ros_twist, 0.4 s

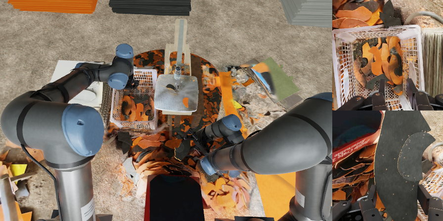R 408 -119 -67, -9 56 -82, 55 72 43, 58. L 698 229 12, 0 16 -99, 1 99 16, 31. Camera 113 -15 897, 46 1 -89, 3 -100 0

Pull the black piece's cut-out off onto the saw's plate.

right_twist: {linear: {x: 0.180, y: 0.106, z: 0.278}, angular: {x: 0.19, y: -0.89, z: 0.30}}
right_gripper: {position: 0.047}
left_twist: {linear: {x: 0.000, y: 0.000, z: 0.000}, angular: {x: 0.00, y: 0.00, z: 0.00}}
left_gripper: {position: 0.031}
